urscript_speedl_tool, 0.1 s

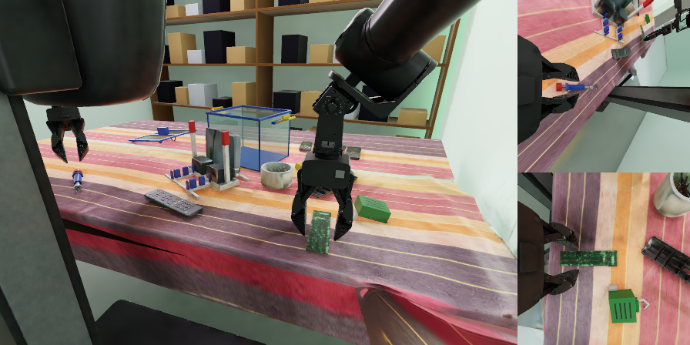R 119 312 444, 0 100 0, 96 0 -27, 54. L -530 250 723, 38 69 -62, -85 0 -52, 27. Camera 321, 0 38 93, 100 0 0

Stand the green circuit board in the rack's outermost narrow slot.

speedl(in_tool([0.004, 0.006, -0.011, 0.00, 0.00, 0.00]), a=5) # right
rq_move(219) # right
speedl(in_tool([0.000, 0.000, 0.000, 0.00, 0.00, 0.00]), a=5) # left
rq_move(184) # left
